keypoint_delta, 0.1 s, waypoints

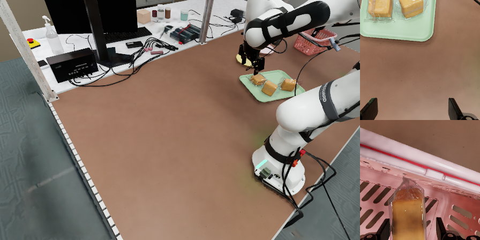R 1202 689 1639, 17 95 25, 64 -30 71, 61. L 386 514 812, 28 95 14, 42 0 -91, 89. Camera 767, 7 75 66, 100 -10 0

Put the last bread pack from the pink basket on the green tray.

R501531509495502496501501503 L501500500498501500499501500
